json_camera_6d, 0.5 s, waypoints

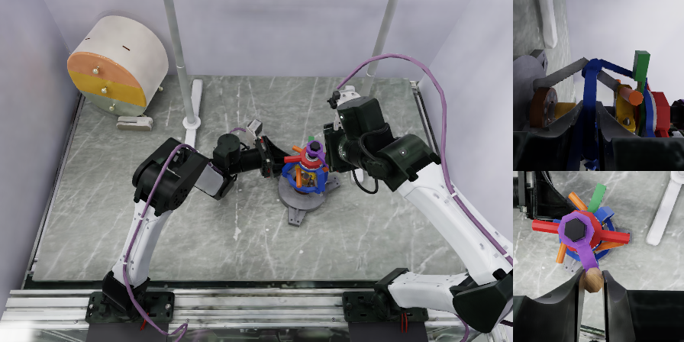R 171 -34 840, -22 -22 95, 96 -23 17, 18. L 102 -24 1006, 96 -21 17, 4 -52 -86, 12. Camera 954, 4 -51 -86
{"right": {"position": [0.171, -0.034, 0.840], "rotation": [-0.178, -0.949, -0.262, 0.959, -0.226, 0.168], "gripper": 0.018}, "left": {"position": [0.102, -0.024, 1.006], "rotation": [-0.267, -0.830, 0.490, 0.037, -0.517, -0.855], "gripper": 0.012}}

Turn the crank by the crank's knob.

{"right": {"position": [0.137, -0.029, 0.837], "rotation": [-0.171, -0.951, -0.258, 0.963, -0.217, 0.161], "gripper": 0.000}, "left": {"position": [0.104, -0.025, 1.007], "rotation": [-0.267, -0.825, 0.499, 0.039, -0.526, -0.849], "gripper": 0.000}}
